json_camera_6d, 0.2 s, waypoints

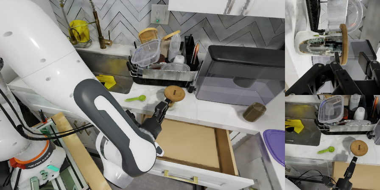R 104 40 589, 54 -62 57, 0 -67 -74, 38. Camera 782, 0 -68 -73
{"arm": {"position": [0.104, 0.040, 0.589], "rotation": [-0.843, -0.400, 0.360, 0.002, -0.671, -0.741], "gripper": 0.038}}

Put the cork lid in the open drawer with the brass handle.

{"arm": {"position": [0.117, 0.026, 0.605], "rotation": [-0.845, -0.397, 0.359, 0.003, -0.674, -0.738], "gripper": 0.034}}
